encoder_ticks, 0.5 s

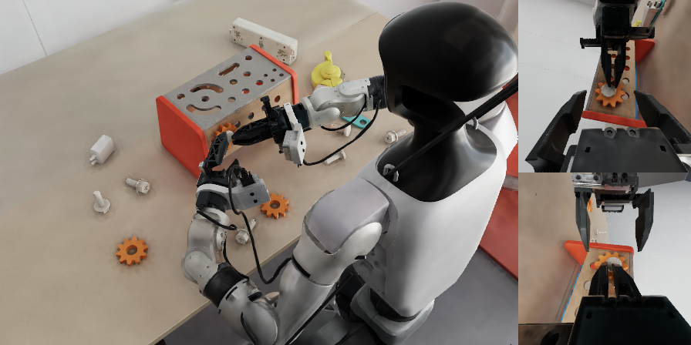R joints -67 -36 69 7 -21 -12 0, 309 110 118, 33 92 -23, 13 20 97, 7. L joints -3 36 12 1 33 -54 -15, 290 141 121, 71 -71 4, -14 -19 -97, 71. Camera -220 415 780, 52 -35 -78, -55 -83 0
1289,1644,2838,2122,1806,1906,2052,7,2015,2463,2188,2060,2422,1434,1875,71

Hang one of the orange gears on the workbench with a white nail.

1280,1652,2833,2140,1813,1892,2053,6,2015,2463,2188,2060,2422,1434,1875,72
